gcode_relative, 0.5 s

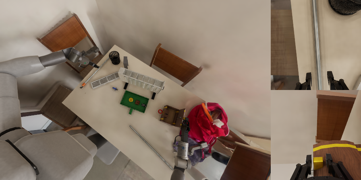R 543 -437 162, 92 40 -1, 1 -5 -100, 27. L 516 375 62, 31 -1 -95, -1 -100 0, 30. Camera 353 -161 871, 22 16 -96, 58 -81 0

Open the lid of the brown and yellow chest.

T1 G91 G1 X-5.8 Y-8.2 Z5.7 A-0.2 B-0.2 C0.0 S39.7
T2 G91 G1 X0.0 Y0.0 Z0.0 A0.0 B0.0 C0.0 S29.9
